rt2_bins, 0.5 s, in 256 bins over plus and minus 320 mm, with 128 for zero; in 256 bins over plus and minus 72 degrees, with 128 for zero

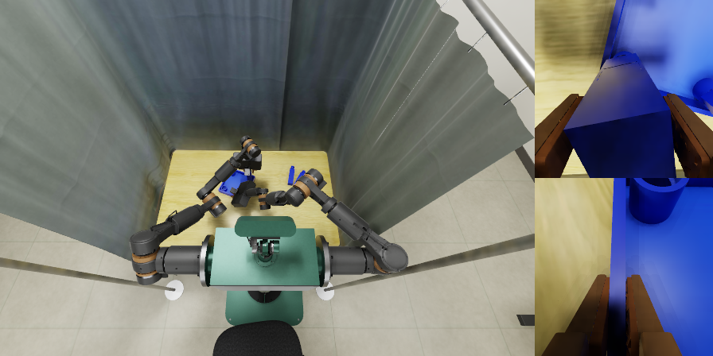R 408 182 23, 25 61 -75, 93 -36 1, 6. L 513 92 114, 1 0 -100, 7 100 0, 37. Camera -133 2 1233, 48 -1 -88, 0 -100 1

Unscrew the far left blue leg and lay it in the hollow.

0 128 128 128 128 128 127 255 129 130 140 129 127 139 80
